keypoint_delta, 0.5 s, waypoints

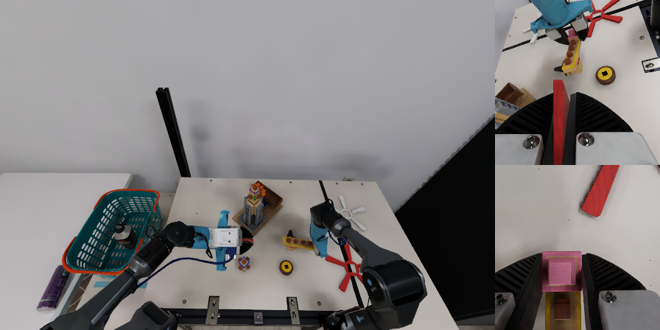R 301 801 339, 18 98 -1, 0 -1 -100, 31. L 21 625 278, 80 56 21, -2 37 -93, 6. Camera 853, 2 71 70, 100 -3 0

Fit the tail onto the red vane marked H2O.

R500516500500499469500500532 L500500500500498505500502495
